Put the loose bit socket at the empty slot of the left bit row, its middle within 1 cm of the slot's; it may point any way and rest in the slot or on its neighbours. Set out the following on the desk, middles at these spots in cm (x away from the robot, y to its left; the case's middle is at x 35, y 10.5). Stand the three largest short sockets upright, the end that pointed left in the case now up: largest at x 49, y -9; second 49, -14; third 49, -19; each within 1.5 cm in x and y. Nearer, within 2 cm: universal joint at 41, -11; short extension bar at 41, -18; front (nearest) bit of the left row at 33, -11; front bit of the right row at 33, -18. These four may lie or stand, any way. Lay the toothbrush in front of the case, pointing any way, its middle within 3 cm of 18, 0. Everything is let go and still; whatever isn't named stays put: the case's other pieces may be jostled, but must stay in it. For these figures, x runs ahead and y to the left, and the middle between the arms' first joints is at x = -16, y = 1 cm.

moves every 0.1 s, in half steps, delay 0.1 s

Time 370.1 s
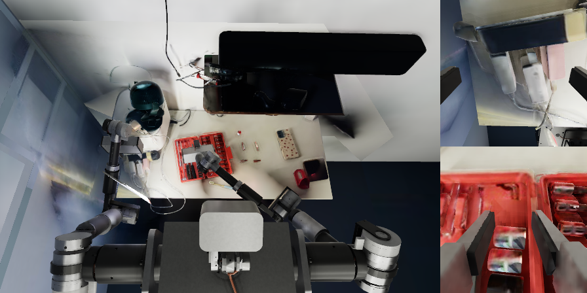C564 R470799399483568571598504520028e560758301 L397781373499600502600501500082e391764305

hold
hold
hold
R500500500500500500495
R500500500500500500495
R500500500500500500493
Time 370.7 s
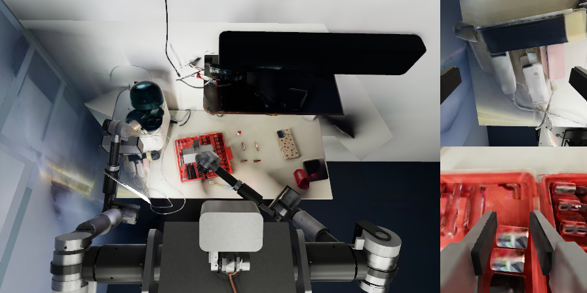C564 R470799399482568571598504520024e561758302 L397781373499600502600501500082e391764305

R500500500502500499495
R500500500500500500493
R499500498500500500495
R500500500500502500493
R500500500500500500495
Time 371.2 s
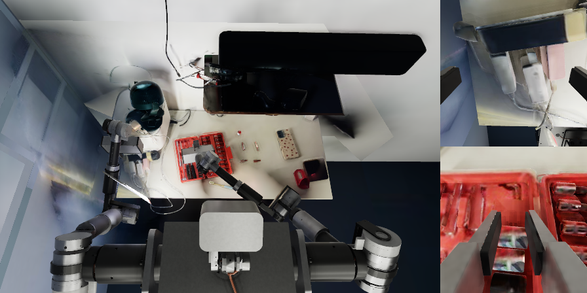C564 R470799399483568571598504520018e561758302 L397781373499600502600501500082e391764305

R500500500500500500495
R500500500500500500507
hold
hold
hold
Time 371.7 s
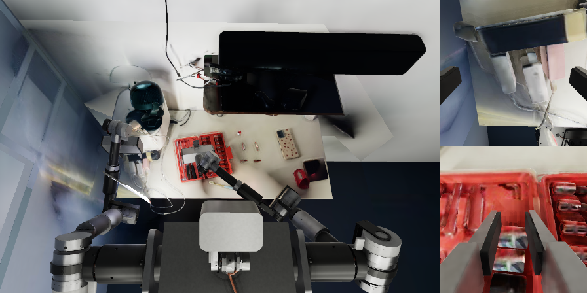C564 R470799399483568571598504520018e561758302 L397781373499600502600501500082e391764305

R500478500
R500454500
R516454496501506502500
R534460491500512500500e521500518
R569482472500522500500e537514505
R602500458502532499500
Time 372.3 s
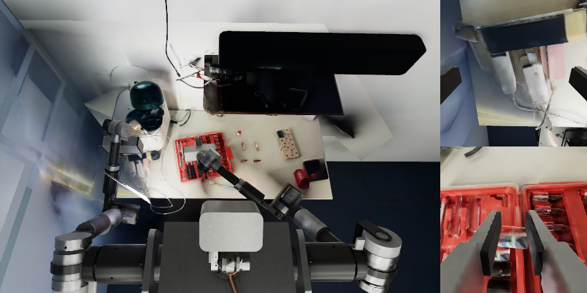C564 R476790397488568572599504512018e563758304 L397781373499600502600501500082e391764305

R612512446499536498500
R612512446499536498500
R610510447499538498500e540526476
R609510446499538498500e540522481
R610508447501536497500
